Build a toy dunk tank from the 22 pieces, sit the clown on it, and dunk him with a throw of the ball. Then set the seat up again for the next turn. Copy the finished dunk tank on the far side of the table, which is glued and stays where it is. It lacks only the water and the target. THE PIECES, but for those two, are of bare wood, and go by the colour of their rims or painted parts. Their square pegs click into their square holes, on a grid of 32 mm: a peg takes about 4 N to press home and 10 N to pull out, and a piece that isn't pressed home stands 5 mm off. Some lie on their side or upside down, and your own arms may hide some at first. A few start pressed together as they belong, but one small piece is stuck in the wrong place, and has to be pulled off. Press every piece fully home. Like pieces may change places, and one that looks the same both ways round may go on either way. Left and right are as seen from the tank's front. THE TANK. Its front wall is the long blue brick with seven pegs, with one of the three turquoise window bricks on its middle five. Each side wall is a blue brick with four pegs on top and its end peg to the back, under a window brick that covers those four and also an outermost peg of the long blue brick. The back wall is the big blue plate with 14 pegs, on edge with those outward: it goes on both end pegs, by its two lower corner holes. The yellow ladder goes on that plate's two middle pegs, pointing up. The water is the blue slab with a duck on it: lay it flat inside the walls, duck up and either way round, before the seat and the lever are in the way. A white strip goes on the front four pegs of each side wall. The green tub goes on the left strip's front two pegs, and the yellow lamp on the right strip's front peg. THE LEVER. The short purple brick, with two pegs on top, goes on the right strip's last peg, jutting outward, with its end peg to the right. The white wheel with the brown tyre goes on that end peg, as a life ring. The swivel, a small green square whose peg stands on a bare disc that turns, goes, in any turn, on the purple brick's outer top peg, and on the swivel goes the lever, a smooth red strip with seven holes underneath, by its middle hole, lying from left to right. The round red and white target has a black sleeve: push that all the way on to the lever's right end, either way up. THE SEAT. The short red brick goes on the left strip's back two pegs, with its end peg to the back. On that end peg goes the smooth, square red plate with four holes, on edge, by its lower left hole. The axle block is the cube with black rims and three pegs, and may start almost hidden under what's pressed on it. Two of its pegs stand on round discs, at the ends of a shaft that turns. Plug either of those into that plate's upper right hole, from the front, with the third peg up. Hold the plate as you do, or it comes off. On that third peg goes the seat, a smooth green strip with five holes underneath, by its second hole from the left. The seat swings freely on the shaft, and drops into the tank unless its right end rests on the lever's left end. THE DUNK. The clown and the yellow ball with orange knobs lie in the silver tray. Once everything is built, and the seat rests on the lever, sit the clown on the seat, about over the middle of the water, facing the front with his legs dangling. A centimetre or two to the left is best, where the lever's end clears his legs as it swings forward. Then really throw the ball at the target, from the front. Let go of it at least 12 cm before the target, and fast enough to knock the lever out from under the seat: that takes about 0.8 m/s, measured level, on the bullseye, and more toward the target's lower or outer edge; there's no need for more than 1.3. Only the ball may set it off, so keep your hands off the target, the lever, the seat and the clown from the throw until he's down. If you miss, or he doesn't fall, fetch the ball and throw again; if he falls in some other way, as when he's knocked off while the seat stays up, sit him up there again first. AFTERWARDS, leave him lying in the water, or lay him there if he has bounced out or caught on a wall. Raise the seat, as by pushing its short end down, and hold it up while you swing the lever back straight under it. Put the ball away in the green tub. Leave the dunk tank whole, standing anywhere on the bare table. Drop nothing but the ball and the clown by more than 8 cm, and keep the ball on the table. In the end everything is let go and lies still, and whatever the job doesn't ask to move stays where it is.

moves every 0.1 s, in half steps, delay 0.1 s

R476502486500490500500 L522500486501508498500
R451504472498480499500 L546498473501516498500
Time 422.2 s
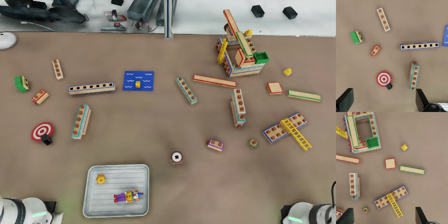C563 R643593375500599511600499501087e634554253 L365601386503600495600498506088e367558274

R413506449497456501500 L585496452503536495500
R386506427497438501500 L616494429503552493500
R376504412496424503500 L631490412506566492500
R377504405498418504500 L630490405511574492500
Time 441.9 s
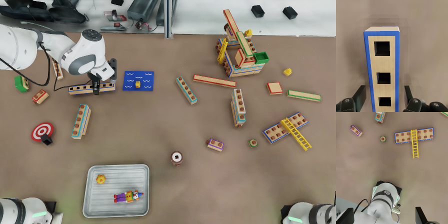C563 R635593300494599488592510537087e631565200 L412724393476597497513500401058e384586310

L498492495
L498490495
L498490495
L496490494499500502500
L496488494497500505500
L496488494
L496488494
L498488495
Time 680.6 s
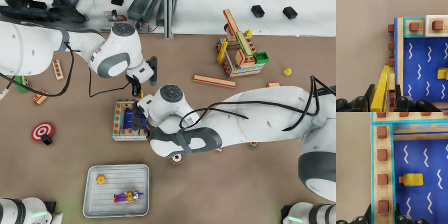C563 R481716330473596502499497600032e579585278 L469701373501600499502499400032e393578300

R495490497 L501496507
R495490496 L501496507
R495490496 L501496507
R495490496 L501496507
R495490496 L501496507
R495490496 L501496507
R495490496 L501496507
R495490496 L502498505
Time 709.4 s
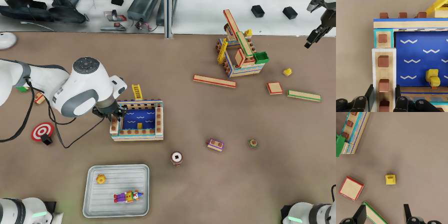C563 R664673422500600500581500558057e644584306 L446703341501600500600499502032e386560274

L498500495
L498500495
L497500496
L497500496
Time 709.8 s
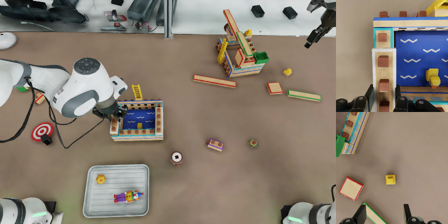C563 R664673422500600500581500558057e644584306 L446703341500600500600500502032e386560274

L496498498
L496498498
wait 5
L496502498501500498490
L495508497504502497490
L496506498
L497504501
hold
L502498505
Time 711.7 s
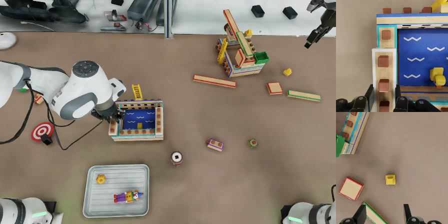C563 R664673422500600500581500558057e644584306 L444705340500600501600500502032e386560274

L504508502
L502506501
L507506508
L513504515
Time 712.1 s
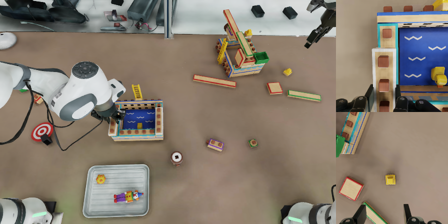C563 R664673422500600500581500558057e644584306 L444706339500600501600500501032e386560274

L513504504
L512504493
L504504502
L494504513
L502502519
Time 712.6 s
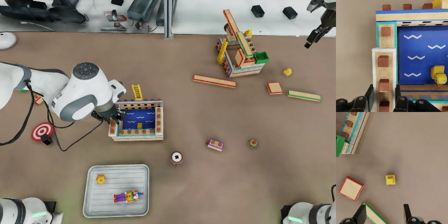C563 R664673422500600500581500558057e644584306 L444706339500600501600500501032e386560274

L513502519
L514504511
L513508506
L511520501499500497490
L508532497496500498490
L506544492
L503556488494500499490
L502568483491500500490
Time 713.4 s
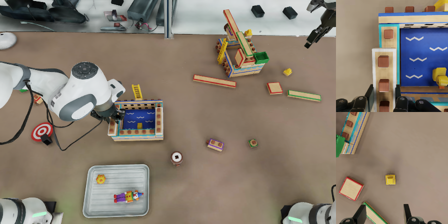C563 R664673422500600500581500558057e644584306 L443706340500600501600500501032e386560275

L500580478488500501490
L500580478488500501490
L500580478488500501490
L500580478488500501490
L500580478489500499490
L502564486491500500490
L506550492494500499490
L508536497496500498490
L512520503499500497490
L512520503
L512522503
L512522503
L512522503
L512522503
L512522503
L512520503
L512520503
L512520503
L512520503
L512520503
L512520503
L512520503
L507502503
L505484503501500498490
L509480504
L513478506504498497490
L511480505
L511482505
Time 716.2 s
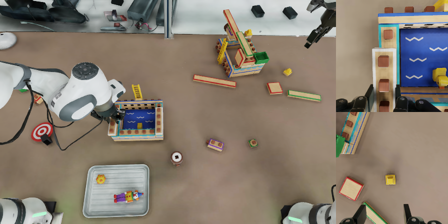C563 R664673422500600500581500558057e644584306 L443706340500600502600500501032e386560275

L509486504
L509488504
L507488503
L507488503
L507488503
L507488503
L507488503
L505490503
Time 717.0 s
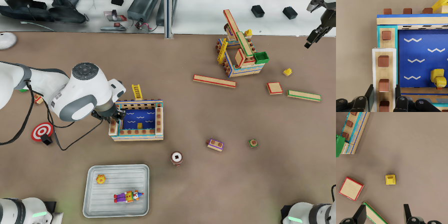C563 R664673422500600500581500558057e644584306 L444706340500600502600500502032e386560275

L504490502
L501490503
L501490503
L500490504
L501490503
L499492502
L499492502
L499492502
L499492502
L499492502
L499492502
L497484501
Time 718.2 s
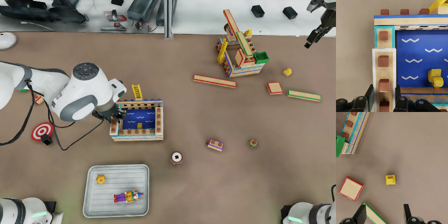C563 R664673422500600500581500558057e644584306 L445705340501600503600499502032e386560274

L497476501
L496480500
L492488498
L491496496
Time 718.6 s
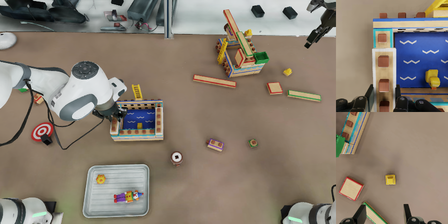C563 R664673422500600500581500558057e644584306 L446703341501600504600499502032e386559273

L492502494
L492504494
L492504494
L492504494
L492504494
L492504494
L491502496
L493502497
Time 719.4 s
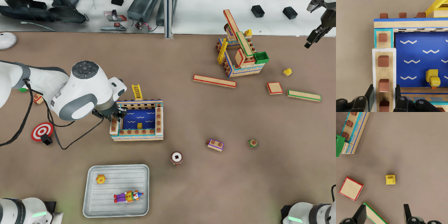C563 R664673422500600500581500558057e644584306 L446703341501600504600499502032e386559273

L496502498
hold
hold
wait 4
L499504497
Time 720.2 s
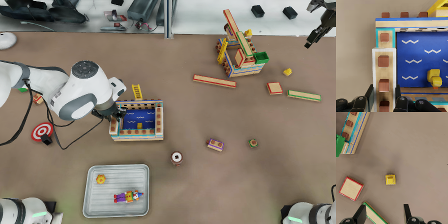C563 R664673422500600500581500558057e644584306 L445703341500600503600500502032e386559273

L499508497
L499512497
L499516497
L501516498
L501516498
L501514503
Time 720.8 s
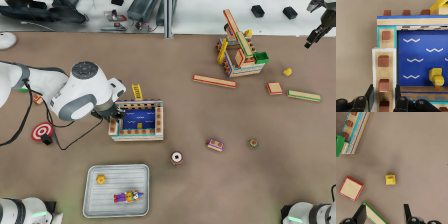C563 R664673422500600500581500558057e644584306 L444704340500600503600500502032e386559273

L502514505
L508512502
L515512496
L504512497
L491512500
L498512508
